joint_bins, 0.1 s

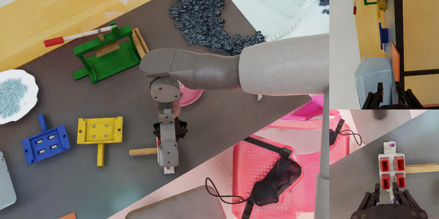R joints 108 24 -128 -92 22 -22 62, 340 -85 86, -26 7 -96, 26 97 0, 24. L joints 70 37 22 -98 52 22 76, 99 292 26, 100 2 -1, -1 0 -100, 24. Camera 168 -52 855, 32 -5 -95, -32 -95 -6

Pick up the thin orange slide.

128 128 128 128 128 128 128 81 128 128 128 128 128 128 128 84
